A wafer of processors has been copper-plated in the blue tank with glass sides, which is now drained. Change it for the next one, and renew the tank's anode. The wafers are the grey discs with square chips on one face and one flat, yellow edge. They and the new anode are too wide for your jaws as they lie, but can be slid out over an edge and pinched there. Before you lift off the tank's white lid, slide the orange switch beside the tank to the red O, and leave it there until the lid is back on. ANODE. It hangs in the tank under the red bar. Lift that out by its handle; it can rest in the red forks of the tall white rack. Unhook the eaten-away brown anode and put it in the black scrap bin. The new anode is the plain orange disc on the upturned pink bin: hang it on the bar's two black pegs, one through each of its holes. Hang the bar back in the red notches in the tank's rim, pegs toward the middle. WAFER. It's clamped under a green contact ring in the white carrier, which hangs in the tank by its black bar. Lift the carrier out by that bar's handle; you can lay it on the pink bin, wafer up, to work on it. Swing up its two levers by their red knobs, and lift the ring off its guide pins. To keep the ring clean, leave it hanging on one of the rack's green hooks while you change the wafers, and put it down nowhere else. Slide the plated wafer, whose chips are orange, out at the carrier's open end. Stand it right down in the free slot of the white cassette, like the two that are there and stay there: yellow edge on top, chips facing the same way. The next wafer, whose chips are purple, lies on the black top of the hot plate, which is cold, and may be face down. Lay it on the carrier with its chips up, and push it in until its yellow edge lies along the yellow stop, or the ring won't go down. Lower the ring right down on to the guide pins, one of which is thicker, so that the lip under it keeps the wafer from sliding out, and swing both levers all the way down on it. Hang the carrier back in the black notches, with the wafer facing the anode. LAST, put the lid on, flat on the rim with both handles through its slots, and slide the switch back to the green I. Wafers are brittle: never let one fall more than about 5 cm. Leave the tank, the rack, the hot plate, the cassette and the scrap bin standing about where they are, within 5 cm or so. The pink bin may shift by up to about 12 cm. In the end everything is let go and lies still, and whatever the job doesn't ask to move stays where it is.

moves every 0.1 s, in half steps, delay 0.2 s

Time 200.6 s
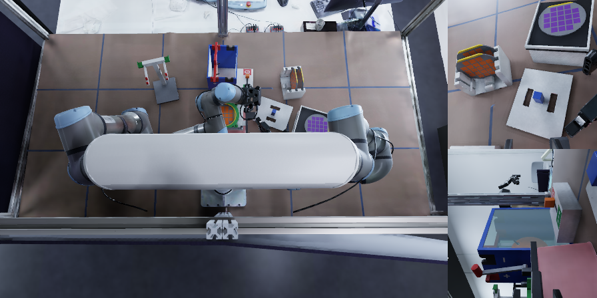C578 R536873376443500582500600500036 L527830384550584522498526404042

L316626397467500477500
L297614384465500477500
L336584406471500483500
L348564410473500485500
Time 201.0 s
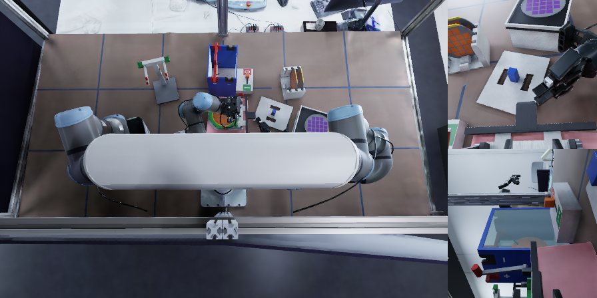C578 R536873376443500582500600500036 L507848374558581512500514401042

L385542430480500491500
L422526451486500493500
L451516468492500496500
L475508481
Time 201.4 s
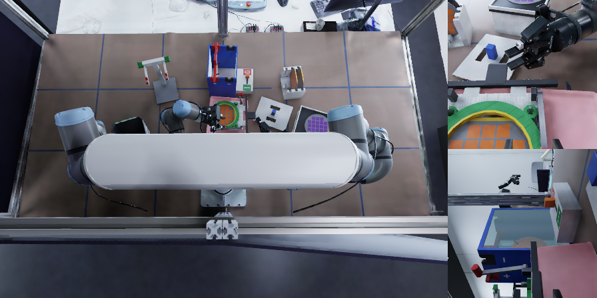C578 R536873376443500582500600500036 L488857363563577503501503400042

L490506490
L496504494
L500502496
hold
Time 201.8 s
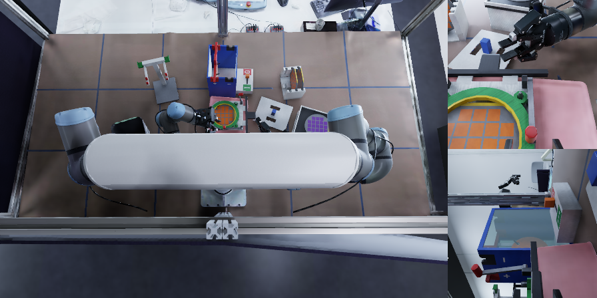C578 R536873376443500582500600500036 L483858360564576501501500400042

hold
hold
hold
hold
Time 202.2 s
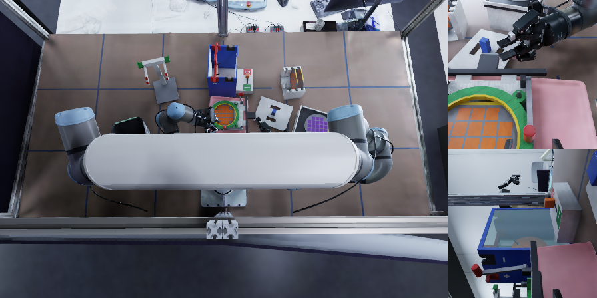C578 R536873376443500582500600500036 L483858360564577501501500400042

hold
L516518503
L542550504
L554568504
L548562502
L534544501
L520526499
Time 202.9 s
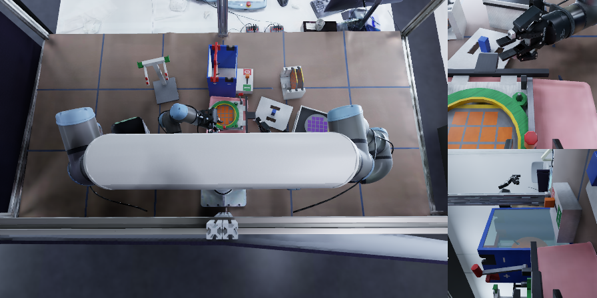C578 R536873376443500582500600500036 L487862360564577501501500400042

L510514500
L504508500
L502504500
hold
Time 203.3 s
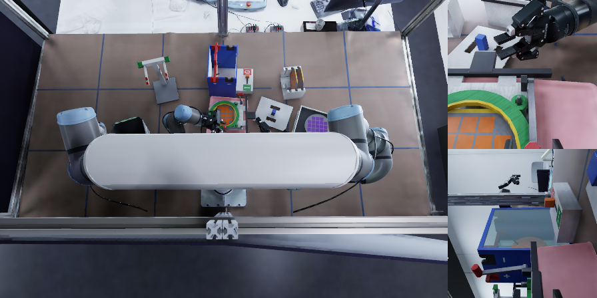C578 R536873376443500582500600500036 L490866360564577501501500400042

hold
hold
L498500500500502500460
L498498500500502500460
